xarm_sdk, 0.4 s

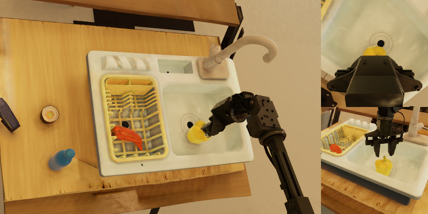R 318 -40 106, 0 1 -100, 66 -75 -1, 30. Camera 130 503 829, 26 -48 -83, -12 -87 47
arm.set_servo_cartesian([318.2, -40.4, 106.5, -179.6, -0.2, 41.4])
arm.set_gripper_position(459)

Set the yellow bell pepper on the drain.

arm.set_servo_cartesian([318.4, -42.2, 101.6, -179.4, 0.0, 41.2])
arm.set_gripper_position(450)
